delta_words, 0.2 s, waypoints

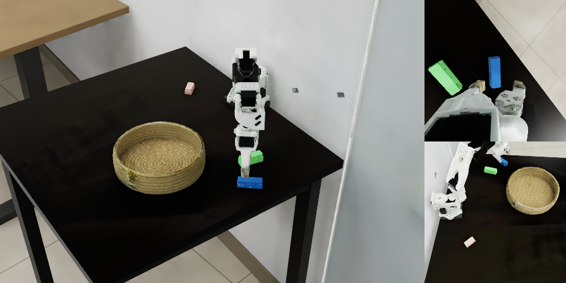R 73 810 950, 0 97 -22, -12 -22 -97, 42. Camera 854, 0 61 79, 100 0 0

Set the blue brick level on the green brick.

R right 7 down 4 near 4 tipaway 1 ccw 1 close 1
